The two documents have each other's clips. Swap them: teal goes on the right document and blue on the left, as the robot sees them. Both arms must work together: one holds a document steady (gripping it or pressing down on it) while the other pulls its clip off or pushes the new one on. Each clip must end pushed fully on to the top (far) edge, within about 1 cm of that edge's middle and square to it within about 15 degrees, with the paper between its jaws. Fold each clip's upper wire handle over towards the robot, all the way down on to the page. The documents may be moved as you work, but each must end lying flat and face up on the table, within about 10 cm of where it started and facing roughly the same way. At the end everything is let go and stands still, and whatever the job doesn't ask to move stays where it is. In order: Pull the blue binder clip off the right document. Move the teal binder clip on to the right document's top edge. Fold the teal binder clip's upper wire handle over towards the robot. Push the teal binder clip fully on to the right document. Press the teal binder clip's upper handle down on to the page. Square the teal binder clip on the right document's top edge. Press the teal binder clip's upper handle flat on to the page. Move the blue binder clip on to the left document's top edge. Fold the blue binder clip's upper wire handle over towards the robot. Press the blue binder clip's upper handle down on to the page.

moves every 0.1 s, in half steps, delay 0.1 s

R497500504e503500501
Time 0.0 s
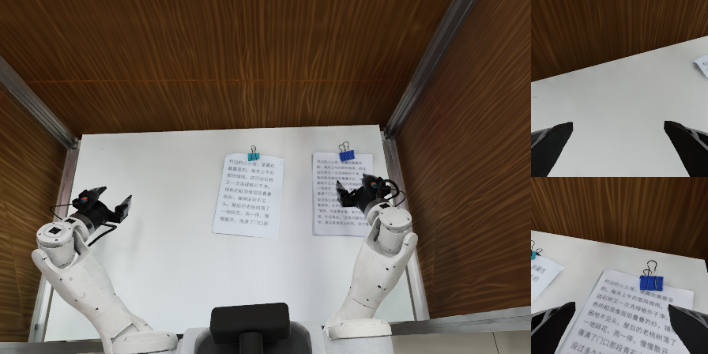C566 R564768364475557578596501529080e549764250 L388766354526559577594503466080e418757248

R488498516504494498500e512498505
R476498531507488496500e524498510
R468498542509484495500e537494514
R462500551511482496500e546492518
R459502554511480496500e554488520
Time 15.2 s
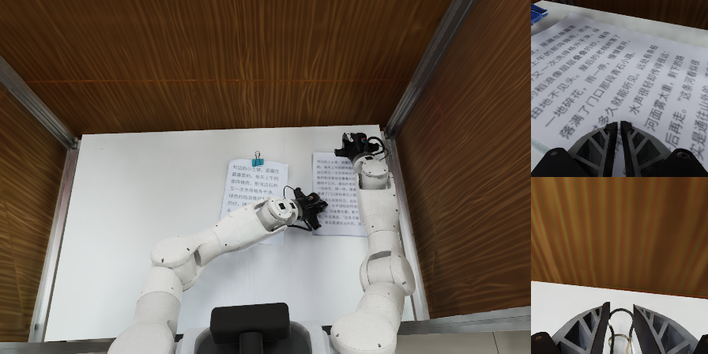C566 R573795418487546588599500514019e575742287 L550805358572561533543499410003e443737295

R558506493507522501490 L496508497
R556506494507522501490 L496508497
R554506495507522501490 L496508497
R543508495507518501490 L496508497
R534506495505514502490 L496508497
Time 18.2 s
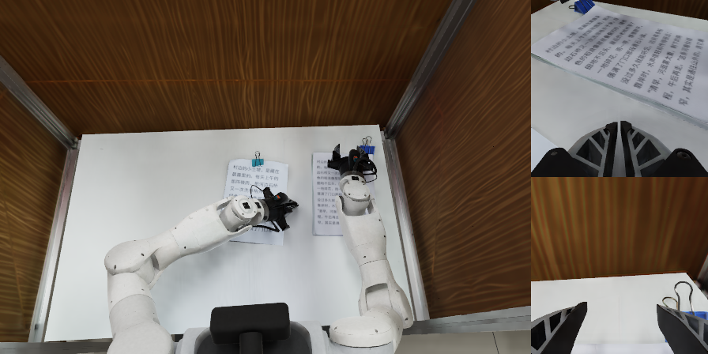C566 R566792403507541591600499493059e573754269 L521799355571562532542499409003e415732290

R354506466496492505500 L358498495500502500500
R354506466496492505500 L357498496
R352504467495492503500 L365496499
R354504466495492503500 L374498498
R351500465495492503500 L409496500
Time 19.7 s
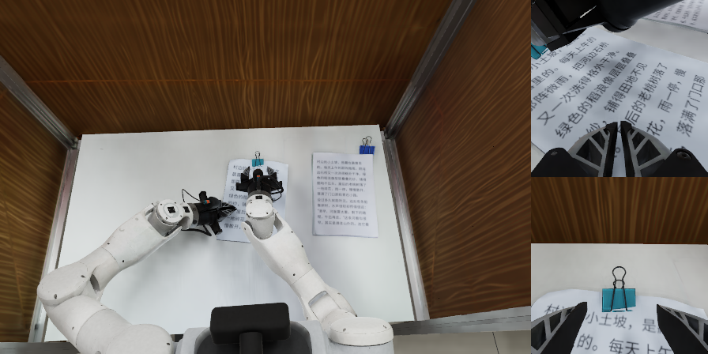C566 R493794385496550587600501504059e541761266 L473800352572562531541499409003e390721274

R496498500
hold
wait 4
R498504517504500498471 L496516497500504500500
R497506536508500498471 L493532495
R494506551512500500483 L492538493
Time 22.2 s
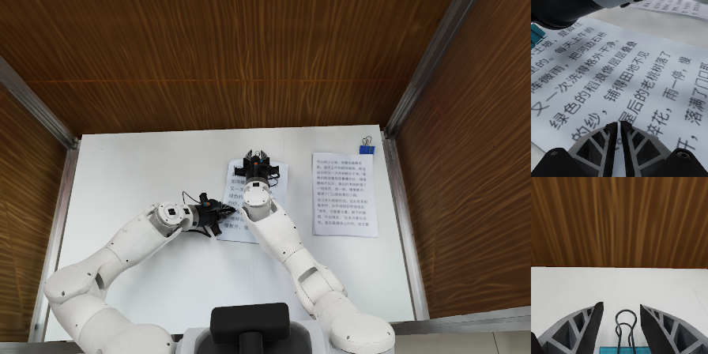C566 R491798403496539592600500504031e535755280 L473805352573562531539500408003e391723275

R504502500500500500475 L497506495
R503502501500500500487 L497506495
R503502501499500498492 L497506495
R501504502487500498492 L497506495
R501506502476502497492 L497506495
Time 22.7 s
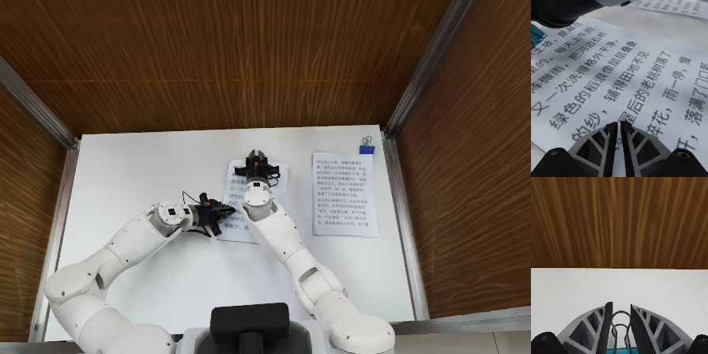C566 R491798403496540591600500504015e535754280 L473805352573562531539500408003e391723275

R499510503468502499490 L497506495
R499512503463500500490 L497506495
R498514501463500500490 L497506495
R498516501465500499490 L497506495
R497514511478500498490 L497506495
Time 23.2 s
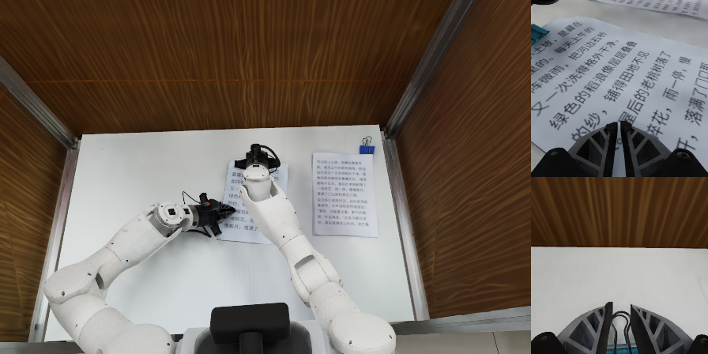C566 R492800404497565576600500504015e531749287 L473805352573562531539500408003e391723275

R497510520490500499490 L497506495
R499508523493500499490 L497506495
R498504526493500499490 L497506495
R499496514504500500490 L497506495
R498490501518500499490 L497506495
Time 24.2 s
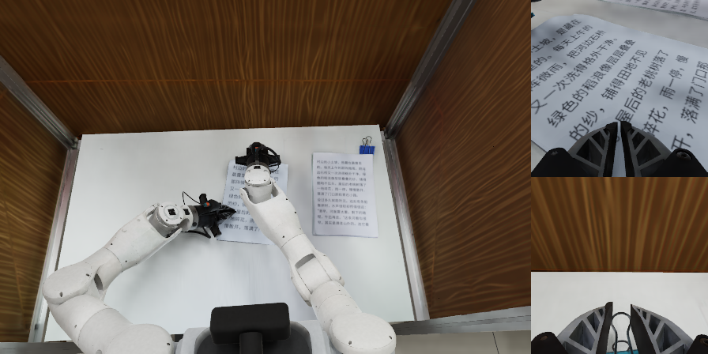C566 R494796409496549587600501504015e534750287 L472804351572563530539499408003e392723275

R622506506 L591450516
R641504512 L628468512
R641502512 L637480514503500496500
R640502510 L645486512
R640502510 L644488513503498496500
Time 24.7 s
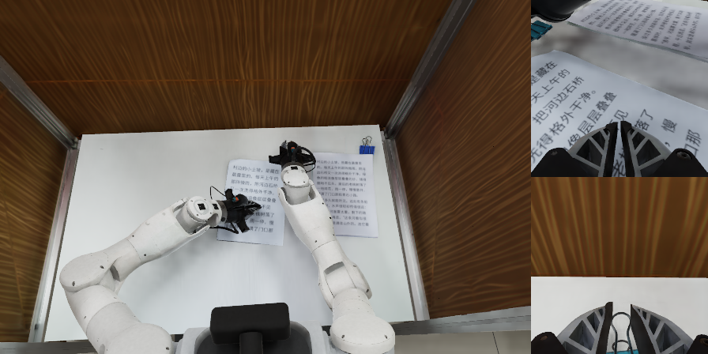C566 R523796412495547588600501505015e552753282 L498798353571563531540499408003e400726283

R638502511 L642488514
R639502513 L642488514501498497500
R638500511500504496490 L640490515
R638500511 L637490514501498497500
R612498509 L614500513
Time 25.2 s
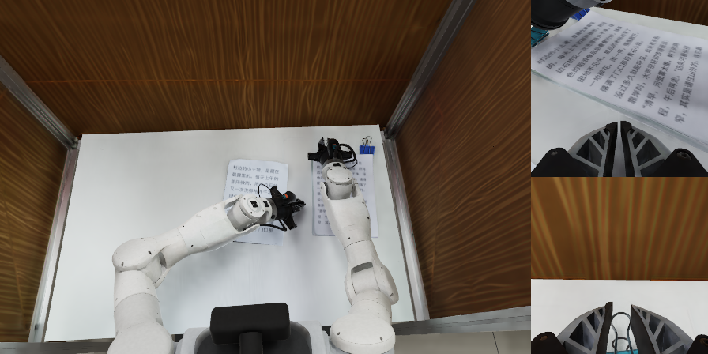C566 R555797414496547588600500504015e567750282 L534798356571563532541500409003e424734293

R592498509 L593508511
R549504505497502499490 L549528510
R521512500 L518542504
R500516500481500499490 L497540504
R496518497465500499490 L501526502
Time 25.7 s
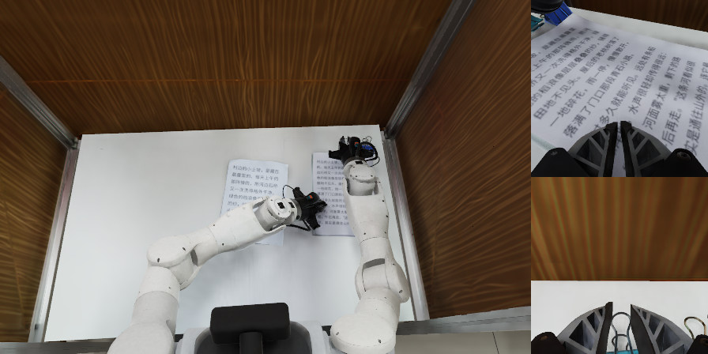C566 R570798415498550586600499503015e572746284 L549804357571562533542500409003e441737295

R494506506466500500490 L504510503
R495502507469500501490 L497508499
R494504506479500500490 L495508498
R493504504488498500490 L495508498
R493506499493498499490 L495508498
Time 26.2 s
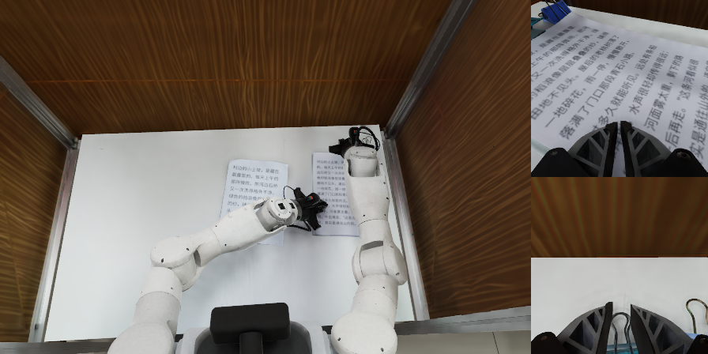C566 R570801415498571571600500502015e570739293 L550805357572561533542500409003e443737295

R496502500 L495508498
R496502500 L495508498
R496504497 L495508498
R496504497 L495508498
R496504497 L495508498
R497504499 L495508498
L495508498
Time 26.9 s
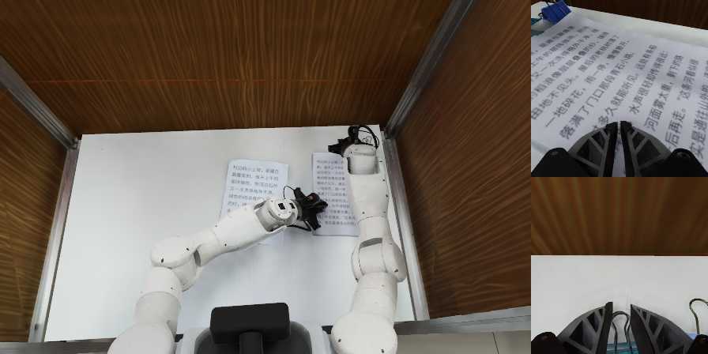C566 R570802415498572569600500503015e569738294 L550805357572561533542500409003e443737295

L495508498
L495508498
R500500491 L495508498
R499500482 L495508498
R505502477 L495508498
R509504475 L495508498
R510502476 L495508498
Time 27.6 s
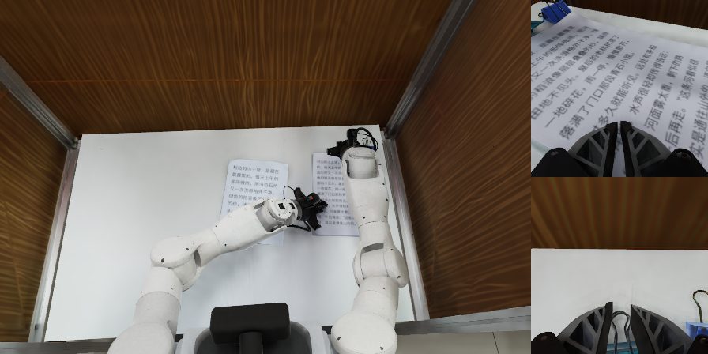C566 R568802412498572569600500504015e571741291 L550805357572561533542500409003e443737295

R510502476 L495508498
R510496485516502500490 L495508498
R508490493532502501490 L495508498
R508496489537500500490 L495508498
R508496486538500500490 L495508498
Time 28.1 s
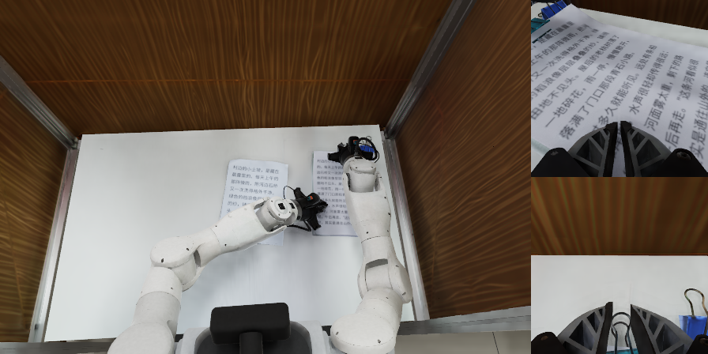C566 R569799410497560580600500503015e574746282 L550805357572561533542500409003e443737295

R508498486537500500490 L495508498
R507498487535500501490 L495508498
R506502490519502501540 L495508498
R505506493504502500540 L495508498
R503496501502500499537 L495508498
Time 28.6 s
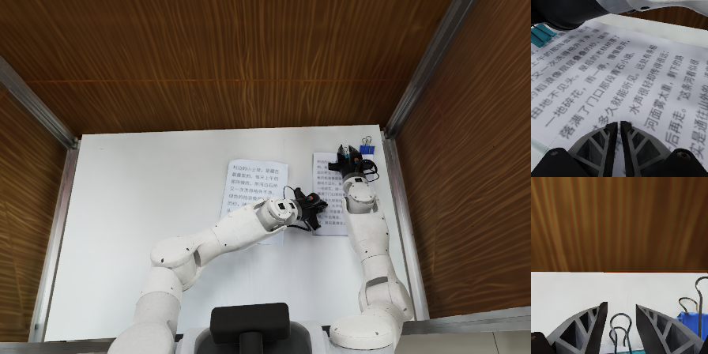C566 R569798408497537593600500503033e575751273 L550805357572561533542500409003e443737295

R504492503502500499518 L495508498
R504494503502500499505 L495508498
R504494503 L495508498
R504494503 L495508498
R504496503 L495508498
R503492496491500500500 L495508498
R501490490479500500500 L495508498
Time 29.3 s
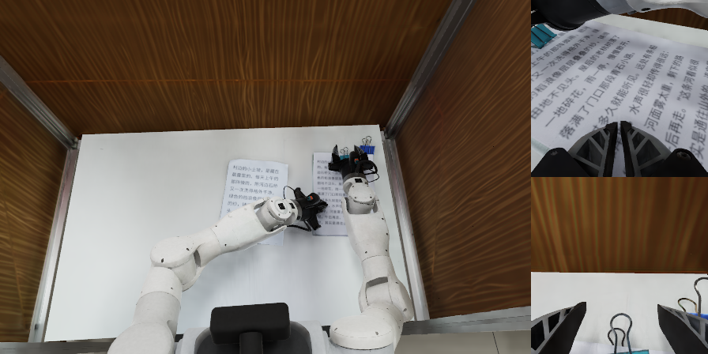C566 R569798407497538593600500503061e575751273 L550805357572561533542500409003e443737295

R503482485468502499500 L495508498
R503480480459502500500 L495508498
R503468485461500499500 L495508498
R504468486460500497500 L495508498
R501470490467500498500 L495508498
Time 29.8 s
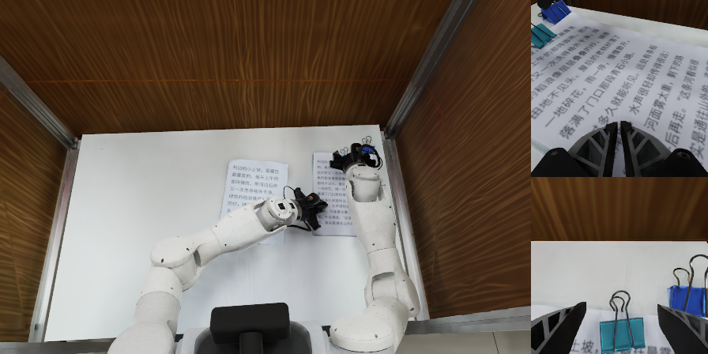C566 R570797401498568573600500503061e578748276 L550805357572561533542500409003e443737295

R498472496475500500500 L495508498
R499486498487500500500e507478526 L495508498
R497490506e508486511 L495508498
R505498502 L495508498
L495508498
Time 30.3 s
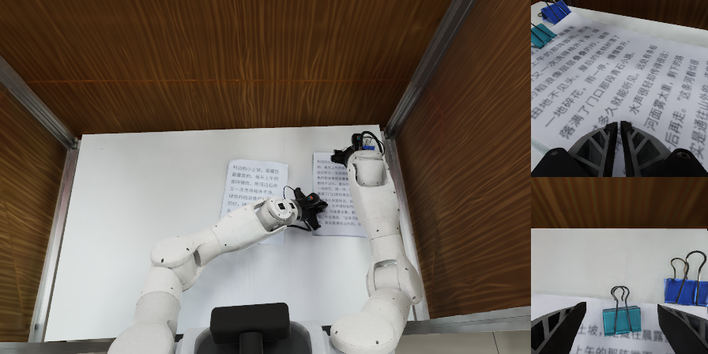C566 R570793399498579562600500503061e579743283 L550805357572561533542500409003e443737295

L495508498
L495508498
L495508498
L495508498
R499504510496492502468 L495508498
R496508518495484503468 L495508498
R504502528496484502480 L495508498
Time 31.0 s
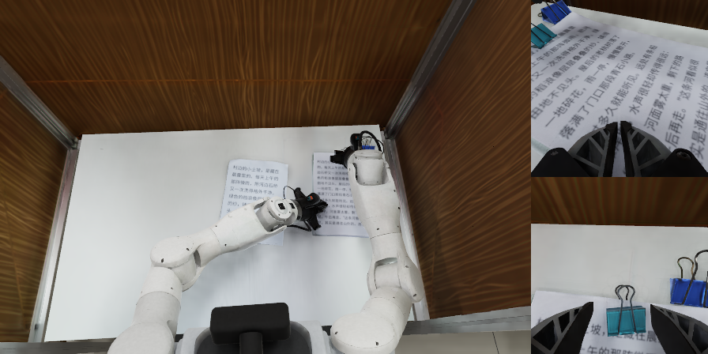C566 R568795400494580560600502507040e579741284 L550805357572561533542500409003e443737295

R503502530496484502500 L495508498
R503508530498492501500 L495508498
R504512528 L495508498
R493510515e494484519 L495508498
R489502506e502488508 L495508498
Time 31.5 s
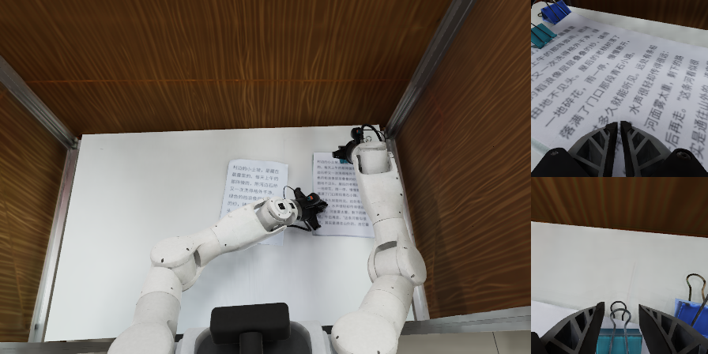C566 R570798406489581558599502515029e579735292 L550805357572561533542500409003e443737295

R505492504500498500477 L495508498
R504496503500500500477 L495508498
R501498502500500500489 L495508498
R498498501500500500492 L495508498
R498498501500500500492 L495508498
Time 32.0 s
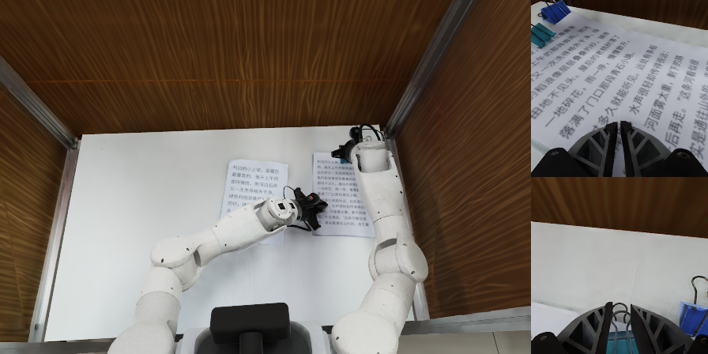C566 R569799406488581557599503516015e579733293 L550805357572561533542500409003e443737295

R498500501500500500492 L495508498
R498498501505500502490 L495508498
R499496498508500502490 L495508498
R502498492518500504490 L495508498
R505496488530502504490 L495508498
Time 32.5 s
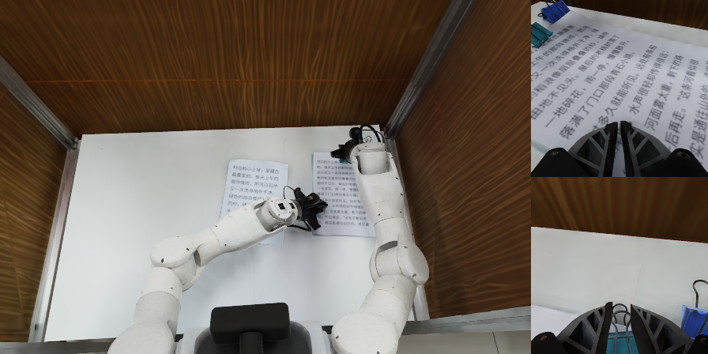C566 R568797407487578562599504517015e581735290 L550805357572561533542500409003e443737295

R509502479532502505490 L495508498
R509506475532500505490 L495508498
R510508472537502505490 L495508498
R511508469542502507490 L495508498
R510512467538502507490 L495508498
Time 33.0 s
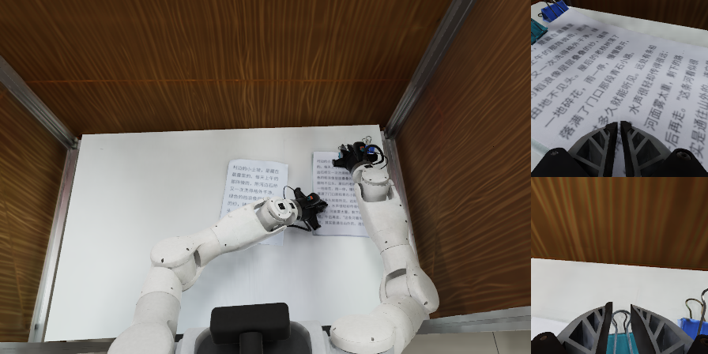C566 R568793405484550585599504517015e586742275 L550805357572561533542500409003e443737295

R508516468532502505490 L495508498
R503514480517500502516 L495508498
R500516487503500501516 L495508498
R499502503486500499512 L495508498
R498500508470500496500 L495508498
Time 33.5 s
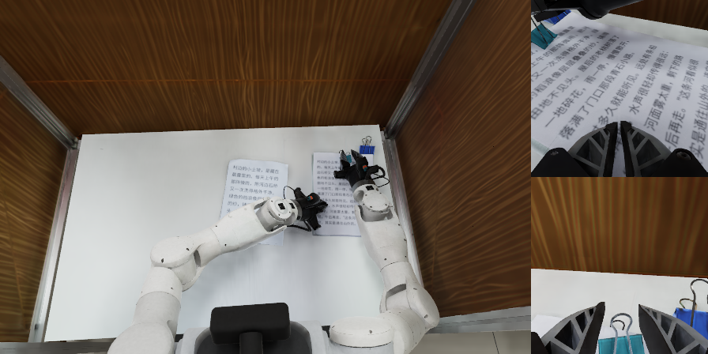C566 R569796401483536592599503517029e587745269 L550805357572561533542500409003e443737295

R498482522464498492500 L495508498
R498480526457498492500 L495508498
R499476532457500492500 L495508498
R496476534457498492500 L495508498
R490480533458498493500 L495508498
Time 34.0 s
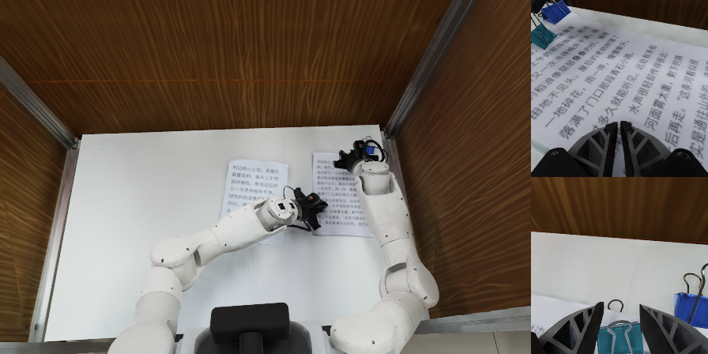C566 R569798402487572569599503516030e585739281 L550805357572561533542500409003e443737295

R491476534463500495500 L495508498
R490476528483500498479 L495508498
R493478520500500500479 L495508498
R499500494500500500488 L495508498
R503510480 L495508498
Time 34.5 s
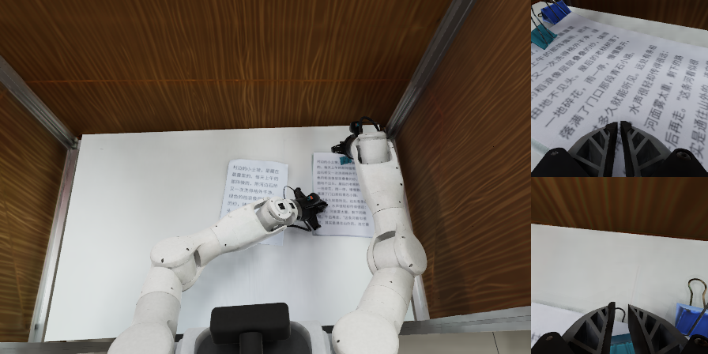C566 R568795406489585552599503516010e579730296 L550805357572561533542500409003e443737295

R509504470503500501500e538508466 L495508498
R511496462504500500500e550508454 L495508498
R520496457511500499500 L495508498
R516502455516500500500 L495508498
R517516447516500500500 L495508498
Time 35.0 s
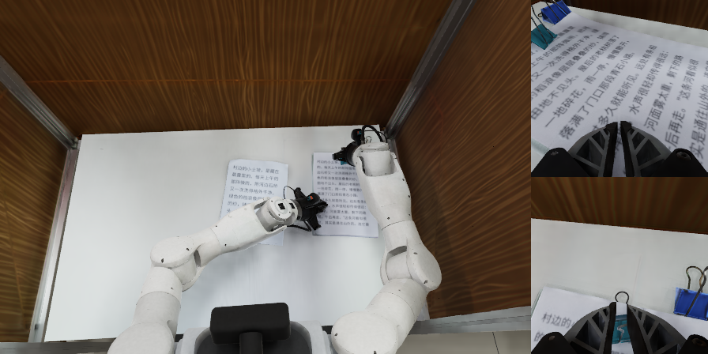C566 R568793400487581557599504517009e587732287 L550805357572561533542500409003e443737295

R515524444517500502500 L495508498
R515530448517502502500 L495508498
R513536452514502501500e532502442 L495508498
R508538461512500500500e523500455 L495508498
R511536469509500500500 L495508498
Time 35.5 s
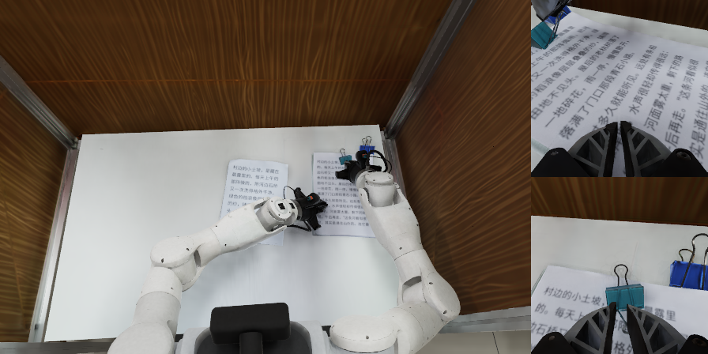C566 R570797390486569571599504516009e595736271 L550805357572561533542500409003e443737295

R505532477 L495508498
R502530483 L495508498
R502520492503500496500 L495508498
R499516494502500492500 L495508498
R495514496 L495508498
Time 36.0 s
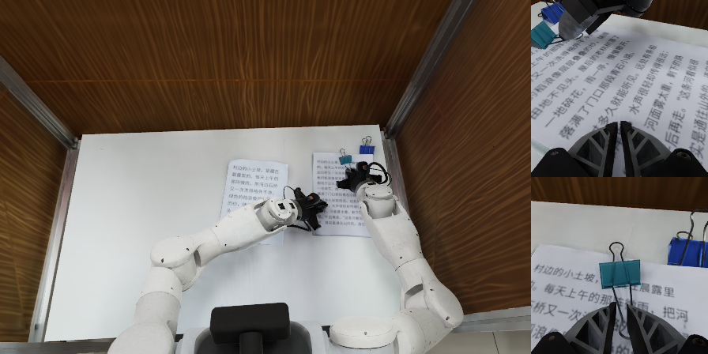C566 R572803387488567573599501516009e596737267 L550805357572561533542500409003e443737295

R494512497 L495508498
R495498512 L495508498
R495486523 L495508498
R488472545 L495508498
R486470558 L495508498
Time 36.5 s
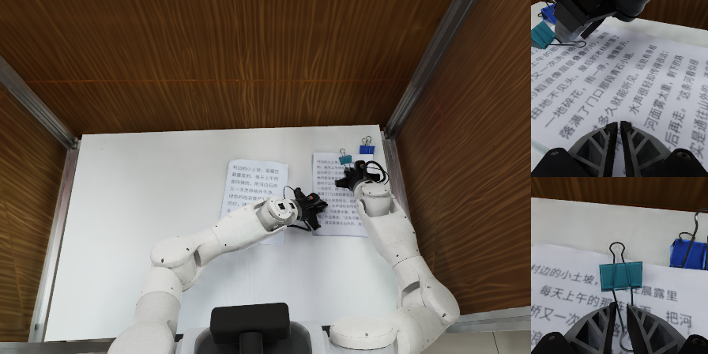C566 R571803389489568573599499516009e594738269 L550805357572561533542500409003e443737295

R485474561 L495508498
R487482555 L495508498
R490498533 L495508498
R492510514 L495508498
R496516500 L495508498
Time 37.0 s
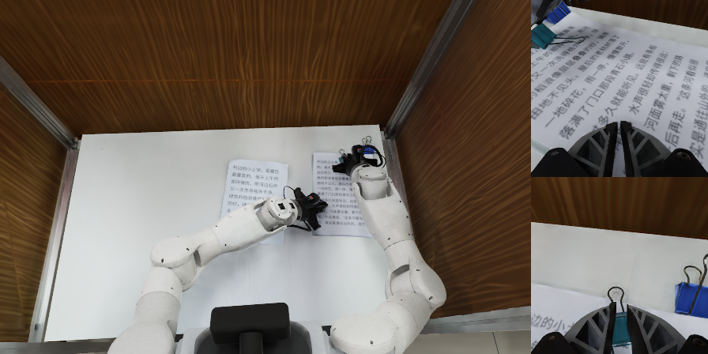C566 R570800400489567573599499516009e589738278 L550805357572561533542500409003e443737295

R498514496 L495508498
R500504487 L495508498
R501494477 L495508498
R510492451 L495508498
R516490434 L495508498
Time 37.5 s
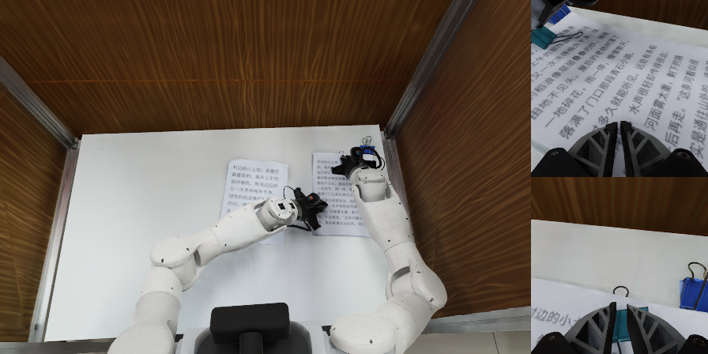C566 R569800398488567574599500516009e590738276 L550805357572561533542500409003e443737295

R516506434 L495508498
R515516444 L495508498
R510516467 L495508498
R507518483 L495508498
R503514494 L495508498
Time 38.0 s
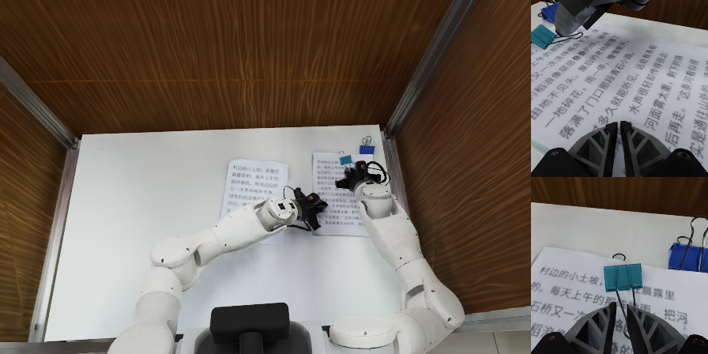C566 R571801387488567573599500516009e597737266 L550805357572561533542500409003e443737295

R503514496 L495508498
R499510498 L495508498
R497506499 L495508498
R496506502 L495508498
R496508502 L495508498
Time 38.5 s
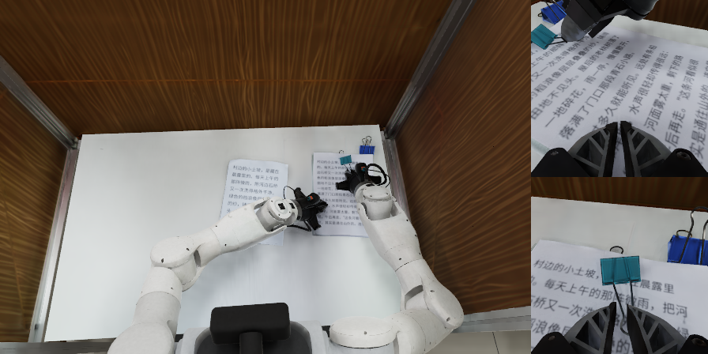C566 R572803386489567573599499516009e596737266 L550805357572561533542500409003e443737295

R496506500 L495508498
R497506499 L495508498
R498506501 L495508498
R497508499 L495508498
R497504499 L495508498
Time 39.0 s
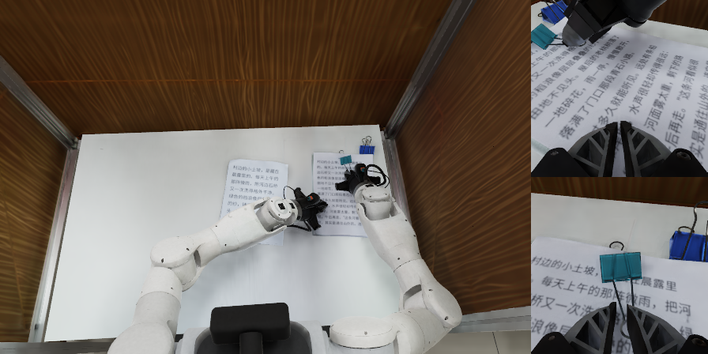C566 R572805386489567573599499516009e596738266 L550805357572561533542500409003e443737295

L495508498
L495508498
L495508498
L495508498
L495508498
L495508498
L495508498
L495508498
Re484522491 L495508498
Re465544482 L495508498
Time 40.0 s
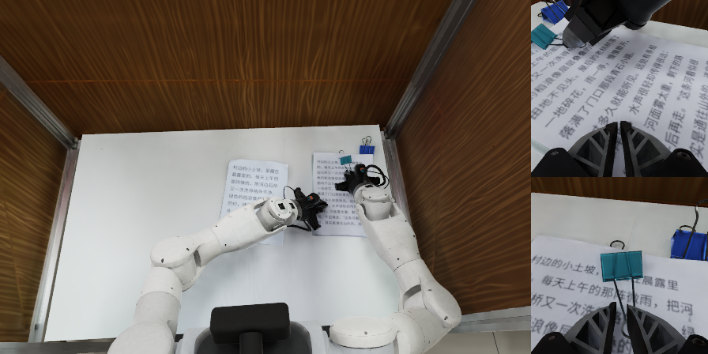C566 R572805386489567574599499516009e595739266 L550805357572561533542500409003e443737295

R494506497e452554478 L495508498
R494508494e462540484 L495508498
R499508494 L495508498
R505508493 L495508498
R506504494 L495508498
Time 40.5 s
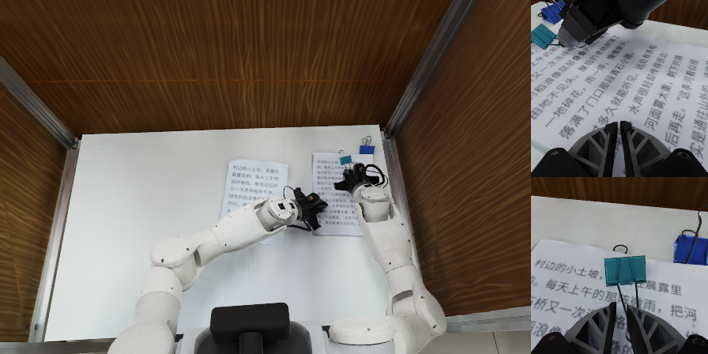C566 R571805387488566574599499517009e590745264 L550805357572561533542500409003e443737295

R504504495 L495508498
R501504497 L495508498
R502502499 L495508498
L495508498
L495508498
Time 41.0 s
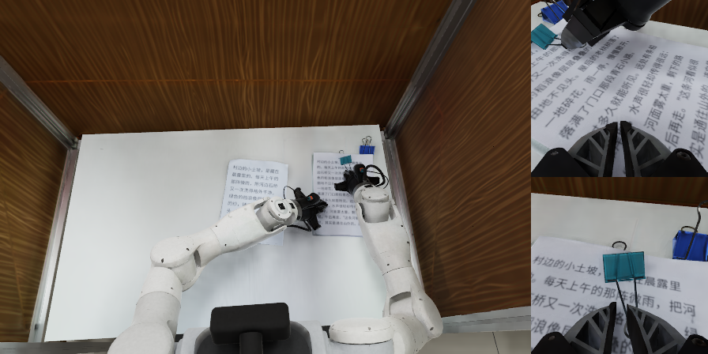C566 R571805386488567574599500516009e588746263 L550805357572561533542500409003e443737295

L495508498
L495508498
R501478502 L495508498
R501454502 L495508498
R505448504510494501540 L495508498
R507458505518490504540 L495508498
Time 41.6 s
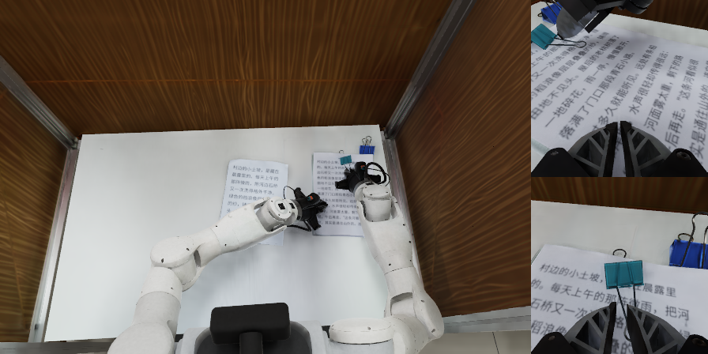C566 R571800387487566574599500517015e589746262 L550805357572561533542500409003e443737295

R513480502520488503540 L495508498
R513490502521488505522 L495508498
R513500500515492503510 L495508498
R513502500513494502500 L495508498
R507500501507496501500 L495508498
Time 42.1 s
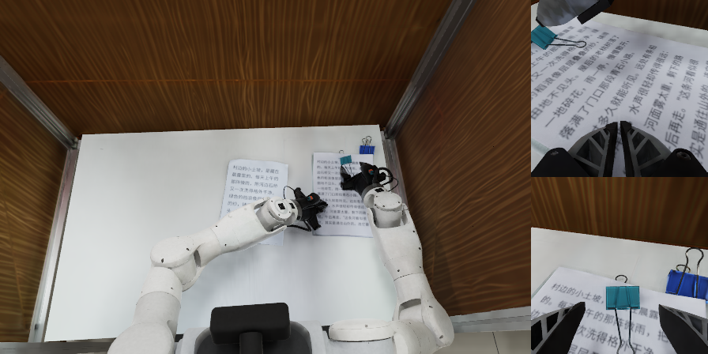C566 R572795388477551582596501527063e593744259 L550805357572561533542500409003e443737295

R508502498 L495508498
L495508498
L495508498
R501496502 L495508498
R501496502 L495508498
L495508498
L495508498
L495508498
R495506516497500499494 L495508498
R491514530492500498494 L495508498
R483518544490500499500 L495508498
